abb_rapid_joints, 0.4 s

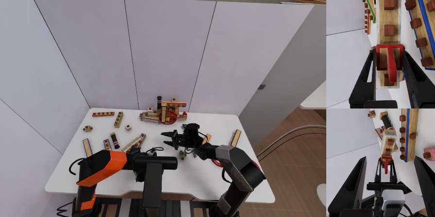R joints 32 99 -48 -27 33 81, 309 -30 146, 34 86 -37, -25 -30 -92, 60. L joints -68 112 -69 52 70 -8, 256 136 105, 82 41 -39, -35 -18 -92, 31. Camera -100 -13 808, 70 -1 -72, 3 -100 4
T_ROB_R: MoveAbsJ [31.8,98.7,-47.6,-27.4,33.2,80.7], vmax, fine, tool0;
T_ROB_R: g_MoveTo 59.6;
T_ROB_L: MoveAbsJ [-68.1,112.0,-68.7,52.0,70.3,-8.4], vmax, fine, tool0;
T_ROB_L: g_MoveTo 30.6;

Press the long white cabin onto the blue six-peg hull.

T_ROB_R: MoveAbsJ [37.7,109.9,-50.3,-39.9,38.7,88.3], vmax, fine, tool0;
T_ROB_R: g_MoveTo 59.9;
T_ROB_L: g_MoveTo 0.0;
